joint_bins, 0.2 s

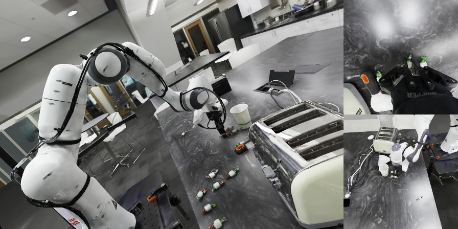R joints 11 43 7 -106 -10 149 52, 598 197 16, -1 -1 -100, 47 88 -1, 20. Camera 309 -533 512, 13 94 -31, 84 -27 -47

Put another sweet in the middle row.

121 109 131 112 129 125 118 0
